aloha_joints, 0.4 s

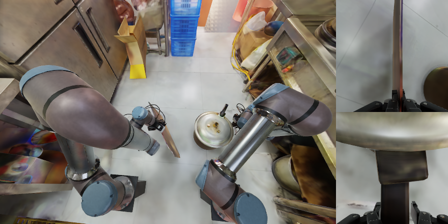R joints 51 -27 98 -162 -90 33, 558 -558 172, 1 -2 -100, 95 32 0, 50. L joints 56 -61 141 -184 -99 118, 411 117 370, 10 -26 -96, 45 -85 28, 6. Camera 91 1 1217, 48 6 -88, 7 -100 -3
[0.986, -1.061, 2.461, -3.212, -1.721, 2.067, 0.07, 0.898, -0.463, 1.710, -2.830, -1.574, 0.584, 0.57]

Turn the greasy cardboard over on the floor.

[0.967, -1.207, 2.336, -2.756, -1.550, 1.268, 0.00, 0.898, -0.463, 1.711, -2.831, -1.574, 0.584, 0.13]
